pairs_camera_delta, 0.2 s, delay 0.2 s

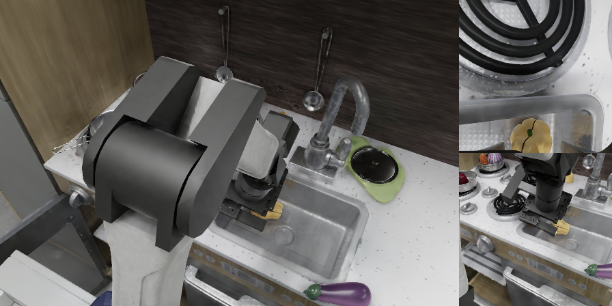R 69 99 759, -9 28 96, 41 -86 29, 70. Camera 672, 0 -66 -75

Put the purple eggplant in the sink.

position x=-4 y=-10 z=-24 rotation rx=-2.3 ry=-0.8 rz=+0.9 grip=-1
